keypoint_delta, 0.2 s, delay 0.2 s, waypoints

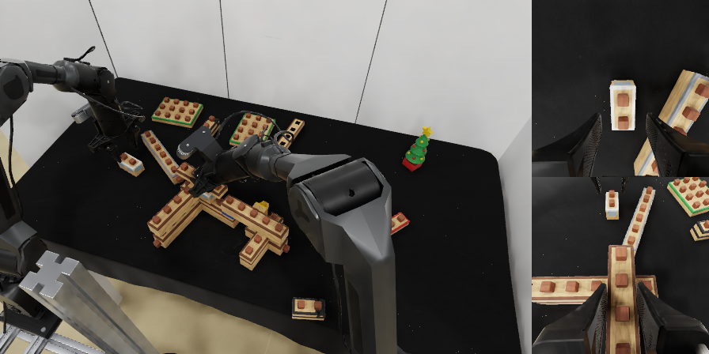R -144 618 512, -58 71 40, 56 -1 83, 30. L -358 669 635, 0 100 0, 55 0 83, 48. Camera 736, 0 77 63, 100 0 0

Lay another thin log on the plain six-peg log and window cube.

R501503500515497525481498475 L499500498502499502501501503
